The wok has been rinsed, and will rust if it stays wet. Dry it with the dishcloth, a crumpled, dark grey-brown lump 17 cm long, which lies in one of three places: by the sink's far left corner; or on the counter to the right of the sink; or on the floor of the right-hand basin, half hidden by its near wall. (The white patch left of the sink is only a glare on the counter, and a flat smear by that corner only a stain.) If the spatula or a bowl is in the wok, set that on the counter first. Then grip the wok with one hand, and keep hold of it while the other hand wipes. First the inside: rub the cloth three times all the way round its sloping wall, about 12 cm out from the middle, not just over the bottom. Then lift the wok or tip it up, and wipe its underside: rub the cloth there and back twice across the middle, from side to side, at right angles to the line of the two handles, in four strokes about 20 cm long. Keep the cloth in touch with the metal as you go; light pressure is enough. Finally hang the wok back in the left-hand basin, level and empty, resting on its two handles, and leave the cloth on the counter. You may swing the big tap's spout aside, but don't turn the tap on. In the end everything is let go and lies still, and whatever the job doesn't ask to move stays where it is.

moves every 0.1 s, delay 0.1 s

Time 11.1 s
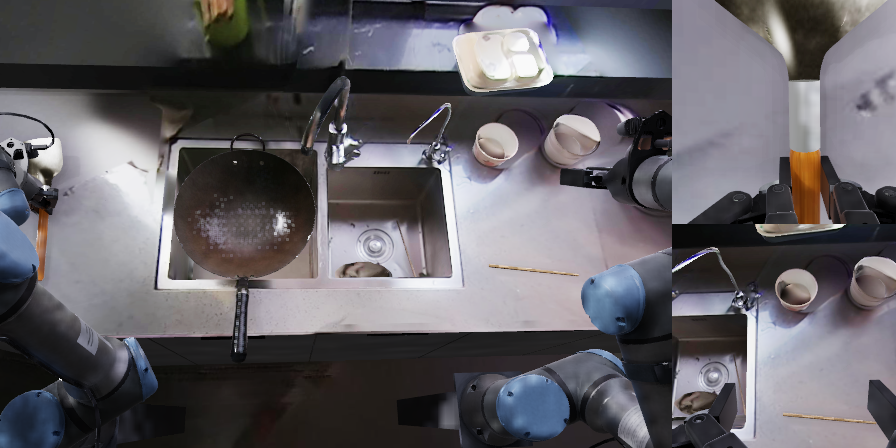C568 R629693351499587550600500502087 L349798368500600500599500512021

L500500500
hold
L501499499
L500498500
L500497500
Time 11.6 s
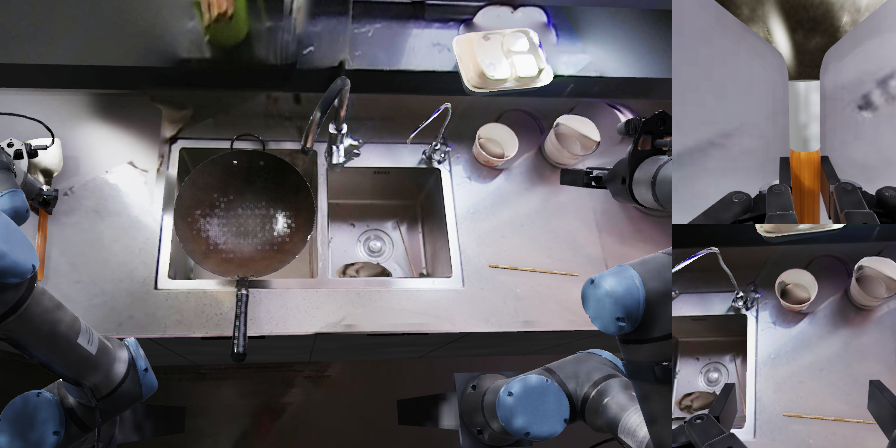C568 R629693351499587550600500502087 L349798368500600500599500512021

L500497501
L500497501500500500524
L500496501500500500524
L500496501501500500524
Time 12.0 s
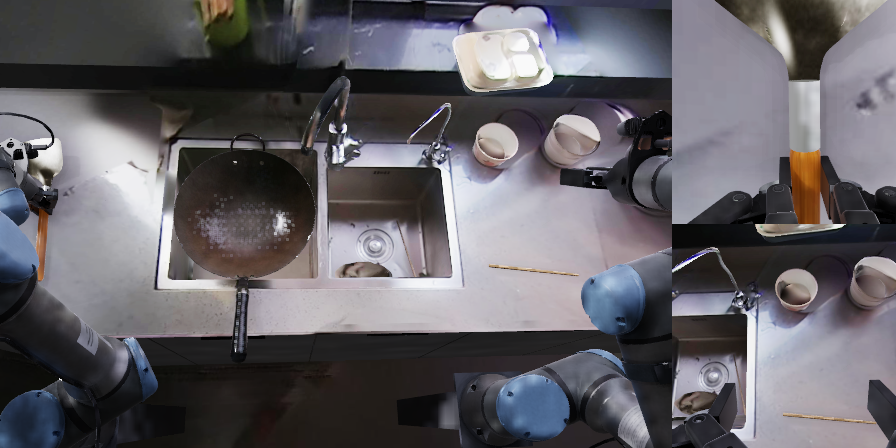C568 R629693351499587550600500502087 L349798368500600500599500512029

L500496501501500500515
L500477500
L500457500
L499438501500500501540
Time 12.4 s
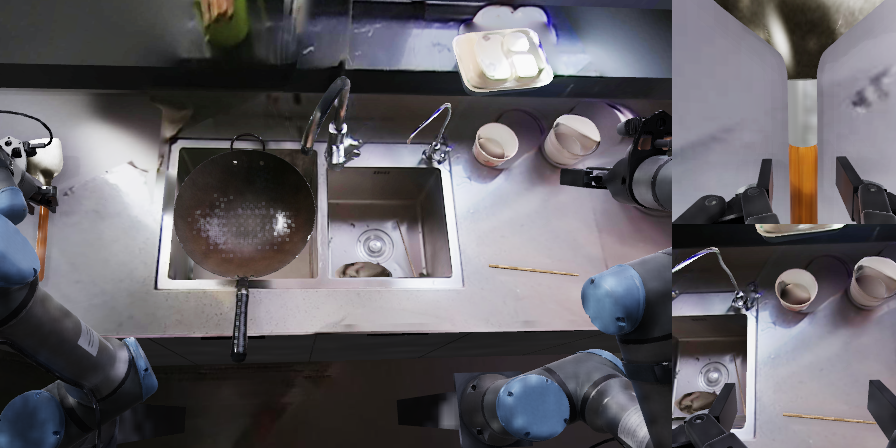C568 R629693351499587550600500502087 L349791368500600500599500512044

L499437501500500501540
L500459501500500500540
L501482500500500500531
L501500500500500500519
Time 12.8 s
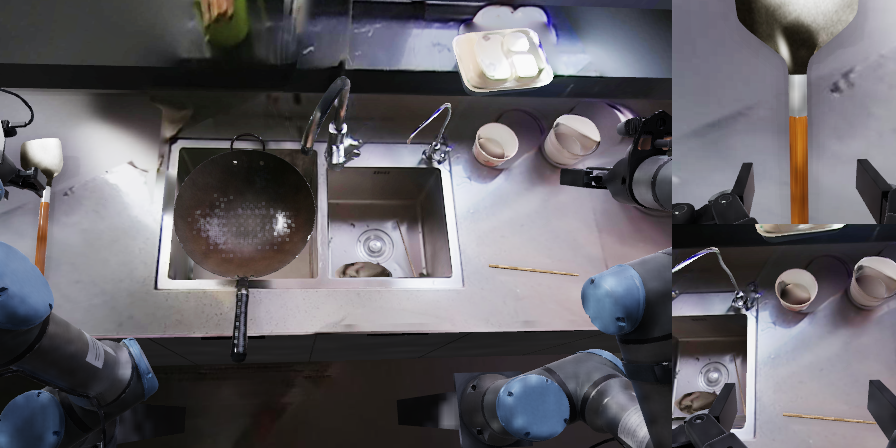C568 R629693351499587550600500502087 L349775368500600500599500512081

L500500500500500500507
hold
hold
hold
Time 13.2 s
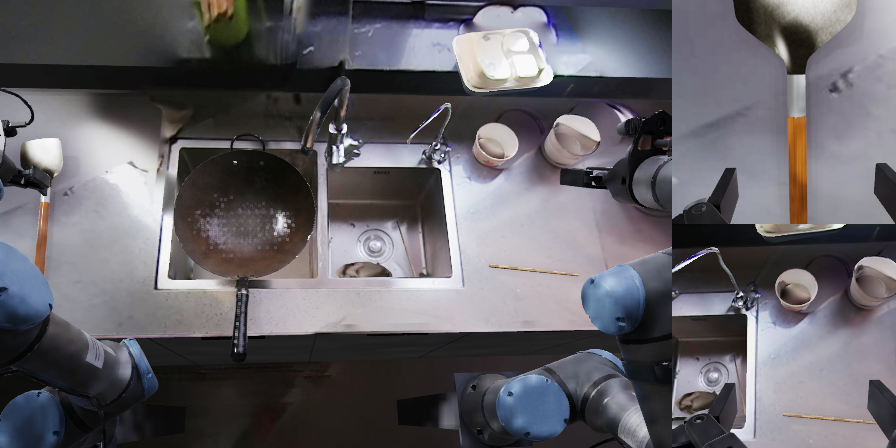C568 R629693351499587550600500502087 L349775368500600500599500512088

hold
R499501501
R496504505499501501500
R490509511499503503500
R484515517497506504500
R478520522497507506500
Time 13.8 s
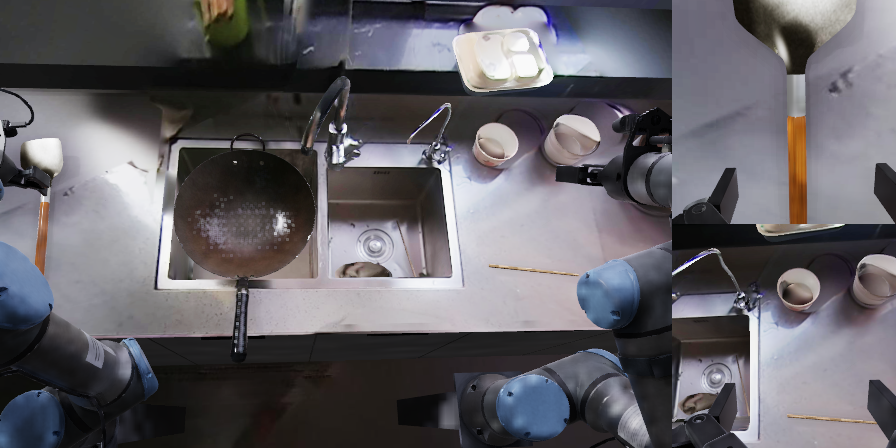C568 R626696354498587549600503499087 L349775368500600500599500512088

R474526526496509506500
R469531529496510508500
R464537530494512508500
R459543531493513509500
